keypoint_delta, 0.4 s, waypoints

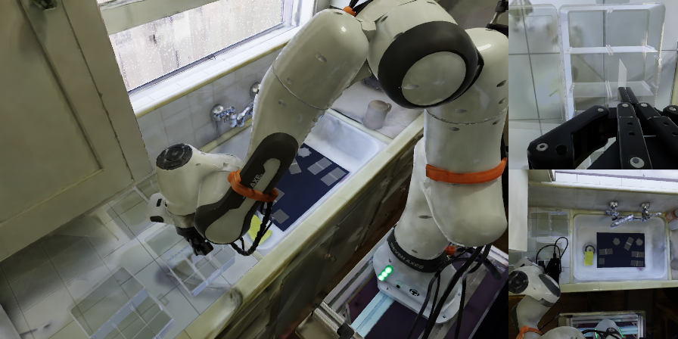R -147 759 430, 0 100 0, 68 0 -74, 1. Camera 868, 0 73 69, 100 0 0

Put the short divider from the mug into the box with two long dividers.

R498505506503500497497500504
